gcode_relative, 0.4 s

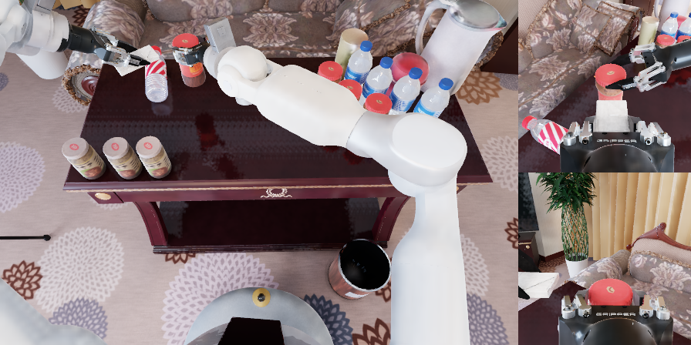R 761 227 215, 72 60 -35, 64 -77 0, 67. L 683 317 233, 47 -56 -68, -77 -64 0, 50. Camera 74 -1 764, 49 3 -87, 5 -100 0

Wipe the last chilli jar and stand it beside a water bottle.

T1 G91 G1 X0.5 Y-0.3 Z0.1 A0.0 B0.0 C0.0 S26.1
T2 G91 G1 X0.0 Y0.0 Z0.0 A0.0 B0.0 C0.0 S6.7
